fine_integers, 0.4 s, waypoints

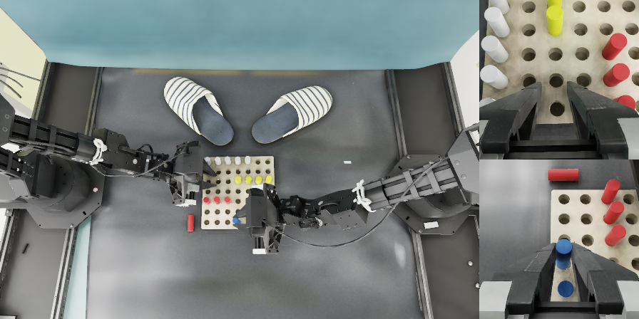R -82 15 59, -2 77 -64, 100 2 0, 12. L 25 88 29, 1 -70 -71, -100 -2 0, 22. Camera -156 2 783, 30 2 -95, 2 -100 -1
-8202,1489,5887,-16758,-17181,-7861,1163,2490,8822,2913,17804,-17496,7306,2183

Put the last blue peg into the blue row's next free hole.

-8065,1360,4021,-16954,-17483,-7693,0,2349,9690,2040,18080,-17696,7067,2148
